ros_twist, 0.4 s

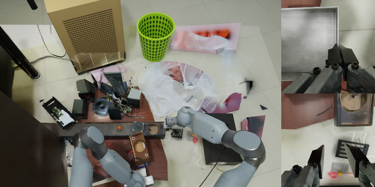R 498 -189 235, 2 14 -99, 100 6 3, 34. L 177 1 101, 3 -9 -100, -96 -27 -1, 2. Camera 74 -16 1528, 48 3 -88, 2 -100 -2

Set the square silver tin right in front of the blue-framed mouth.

right_twist: {linear: {x: 0.013, y: -0.086, z: -0.083}, angular: {x: -0.09, y: -0.04, z: -0.10}}
right_gripper: {position: 0.034}
left_twist: {linear: {x: 0.027, y: -0.061, z: -0.080}, angular: {x: 0.01, y: 0.00, z: 0.03}}
left_gripper: {position: 0.000}
